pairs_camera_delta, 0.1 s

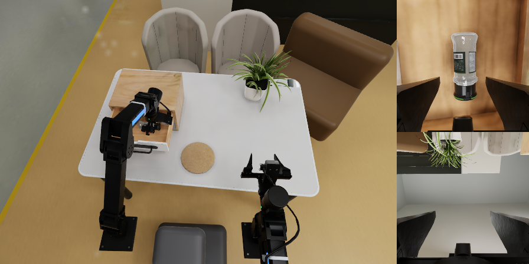R 240 92 805, 5 -83 56, -100 -4 3, 84. L -239 -43 1079, -19 32 93, 11 -93 35, 64. Camera 1090, -1 -51 -86

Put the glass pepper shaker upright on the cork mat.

L: position x=-5 y=+5 z=+20 rotation rx=+0.5 ry=+0.5 rz=-0.4 grip=-1
